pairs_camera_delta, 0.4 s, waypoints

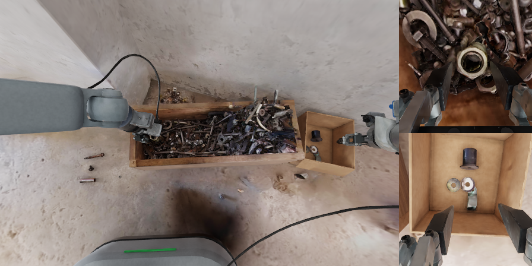R 529 33 665, 10 12 99, 99 4 -10, 51. L -191 9 755, 14 24 96, -17 96 -22, 42. Camera 868, 0 -27 -96

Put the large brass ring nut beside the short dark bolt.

R: position x=+0 y=+0 z=+0 rotation rx=+0.0 ry=-0.1 rz=+0.0 grip=+1 | L: position x=+1 y=+2 z=+5 rotation rx=+0.0 ry=+0.0 rz=-0.1 grip=+1
